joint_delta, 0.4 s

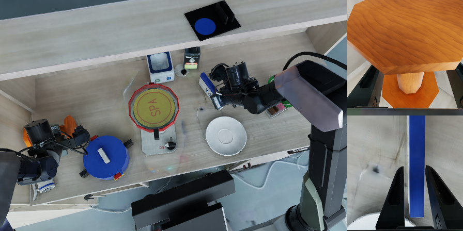R joints 9 115 -51 -23 -2 -7, 431 -264 65, 54 12 -83, 21 -98 0, 23. L joints -8 123 -54 -36 14 92, 474 310 47, 65 12 -75, -76 11 -64, 64. Camera 140 0 792, 34 -12 -93, -32 -95 0

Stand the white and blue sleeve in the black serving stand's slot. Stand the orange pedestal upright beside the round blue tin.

R499499500495501498480 L505509485501496504476
